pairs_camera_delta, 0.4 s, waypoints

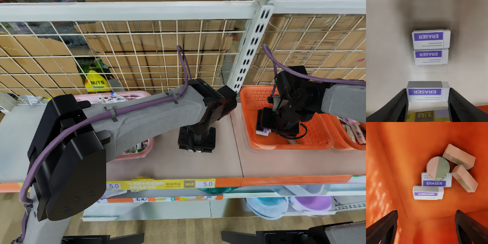R 287 24 568, 3 33 94, 97 20 -11, 61. L 39 85 540, -1 54 84, 99 12 -6, 41. Camera 554, 0 -53 -85

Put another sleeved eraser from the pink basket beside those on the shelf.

R: position x=+5 y=-3 z=+13 rotation rx=+2.2 ry=+0.8 rz=+0.1 grip=+1 | L: position x=+7 y=+11 z=+15 rotation rx=-0.1 ry=-1.3 rz=-1.8 grip=-7
